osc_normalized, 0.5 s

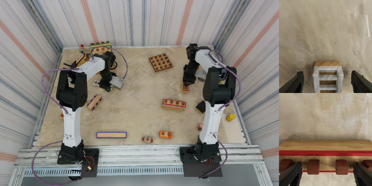R 423 -296 45, 0 1 -100, -98 20 0, 63. L 405 178 21, 0 0 -100, -94 33 0, 60. Camera -113 -6 845, 49 0 -87, -2 -100 -1

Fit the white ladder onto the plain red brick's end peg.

[-0.004, 0.000, 0.004, -0.006, 0.004, 0.011, 0.49, 0.002, -0.001, 0.002, -0.003, -0.002, 0.000, 0.57]
